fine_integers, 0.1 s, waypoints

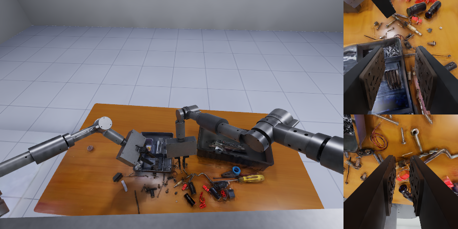R 456 -58 77, -39 -4 -92, 10 -99 0, 13. L 464 96 137, -18 -69 -70, -97 25 0, 29. Base. Camera 88 -4 896, 66 -1 -75, -2 -100 -1
45585,-5760,7651,30547,1579,-6289,1292,46444,9625,13700,14954,-19231,6277,2934,0,0,0

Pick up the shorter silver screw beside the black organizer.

46189,-5573,8051,30660,1737,-5838,1415,46450,9636,13697,15008,-19164,6309,2879,29,-2,13
